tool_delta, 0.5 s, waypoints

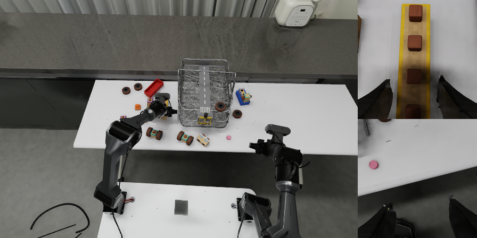R 349 737 320, 13 85 51, 97 0 -24, 55. L -89 908 609, 3 86 50, 100 0 -6, 46. Camera 938, -1 85 53, 100 1 0

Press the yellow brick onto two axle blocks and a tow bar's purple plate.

R507503503498503500501 L496500501500500500472
